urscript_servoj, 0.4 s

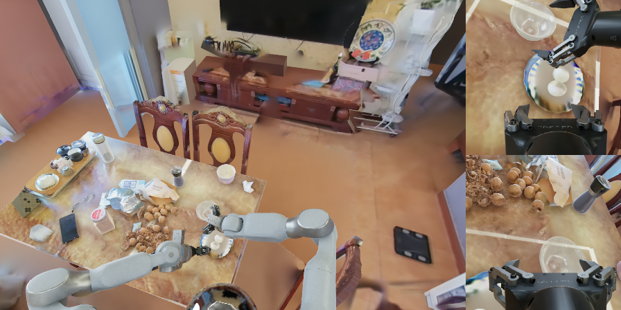R joints -161 -73 91 86 74 -23 16, 602 92 95, 56 45 -70, 82 -39 41, 102. L joints -1 -28 65 -120 -126 16 -44, 433 99 97, 41 -35 -85, -15 -94 32, 74. Camera -50 -9 1263, 68 -4 -73, -4 -100 1
servoj([-2.8024, -1.2700, 1.5898, 1.5059, 1.2905, -0.4089, 0.2828]) # right
rq_move(0) # right
servoj([-0.0106, -0.4857, 1.1418, -2.0986, -2.2074, 0.2755, -0.7699]) # left
rq_move(70) # left

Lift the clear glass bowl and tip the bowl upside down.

servoj([-2.8108, -1.3494, 1.5170, 1.4225, 1.3297, -0.3433, 0.2911]) # right
rq_move(170) # right
rq_move(67) # left
